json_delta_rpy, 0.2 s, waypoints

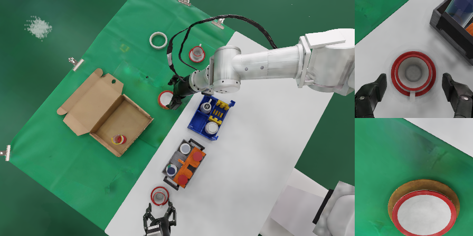R 566 -85 76, 43 24 -87, -48 88 1, 100. L 326 330 70, 37 -34 -87, -68 -73 0, 75. Camera 402 84 886, 8 -13 -99, -83 -55 0

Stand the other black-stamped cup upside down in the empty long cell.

{"right": {"position": {"x": -4.9, "y": 0.5, "z": 23.3}, "rotation": {"roll": -0.2, "pitch": -0.9, "yaw": 0.7}, "grip": 0.83}, "left": {"position": {"x": 9.2, "y": -6.1, "z": -16.8}, "rotation": {"roll": -0.1, "pitch": 0.0, "yaw": 0.1}, "grip": 0.65}}
